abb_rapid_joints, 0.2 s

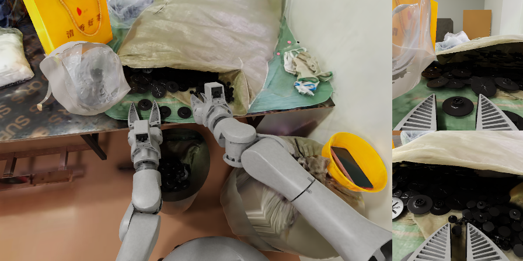R joints -9 6 -40 -47 36 -24 -26, 792 48 23, 82 13 -55, 15 -99 -1, 23. L joints 34 14 25 -55 -24 -15 16, 767 240 13, 98 7 -16, 7 -100 0, 63. Camera 340 158 601, 47 -14 -87, -10 -99 10
T_ROB_R: MoveAbsJ [-8.8,6.2,-40.4,-46.8,35.9,-23.8,-26.1], vmax, fine, tool0;
T_ROB_R: g_MoveTo 22.9;
T_ROB_L: MoveAbsJ [33.6,13.6,24.6,-54.9,-23.5,-14.7,15.6], vmax, fine, tool0;
T_ROB_L: g_MoveTo 63.5;

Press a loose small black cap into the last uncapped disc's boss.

T_ROB_R: MoveAbsJ [-7.4,7.4,-40.9,-43.5,35.4,-22.5,-25.3], vmax, fine, tool0;
T_ROB_R: g_MoveTo 24.1;
T_ROB_L: g_MoveTo 63.8;
